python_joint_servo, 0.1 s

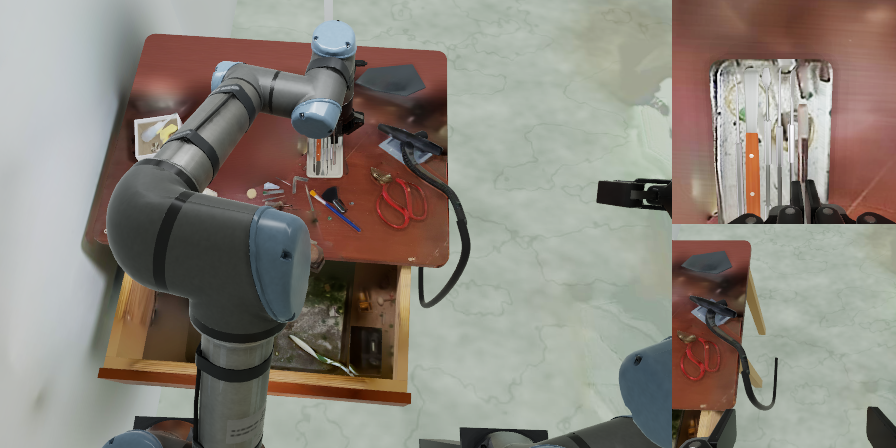R joints -73 -53 -111 -78 82 15, 368 -371 425, 49 0 -87, -1 -100 -1, 88. L joints -101 -131 -78 -62 90 -13, 680 32 29, 0 0 -100, 2 -100 0, 6. Camera 74 8 1012, 37 1 -93, 3 -100 0
right.servo_j([-1.274, -0.921, -1.933, -1.368, 1.432, 0.268])
right.gripper.move(0.088)
left.servo_j([-1.770, -2.279, -1.356, -1.080, 1.569, -0.229])
left.gripper.move(0.006)

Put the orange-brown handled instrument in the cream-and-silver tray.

left.servo_j([-1.771, -2.286, -1.355, -1.075, 1.569, -0.233])
left.gripper.move(0.000)
